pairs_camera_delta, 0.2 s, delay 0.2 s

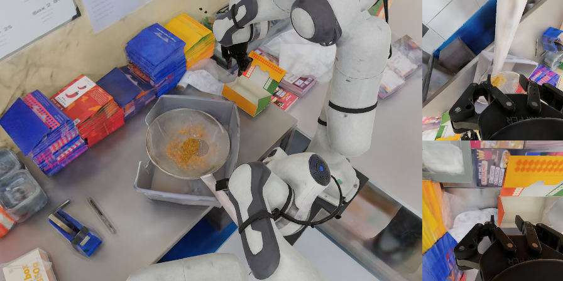R 93 -279 1340, -4 58 81, 73 57 -37, 53. L 49 135 973, -50 22 84, -87 -6 -50, 67. Camera 1098, 0 -53 -85

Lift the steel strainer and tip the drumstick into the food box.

R: position x=-3 y=-3 z=+2 rotation rx=+0.0 ry=-0.7 rz=+0.2 grip=+1 | L: position x=+6 y=+4 z=+3 rotation rx=+0.6 ry=+1.2 rz=-1.4 grip=+1
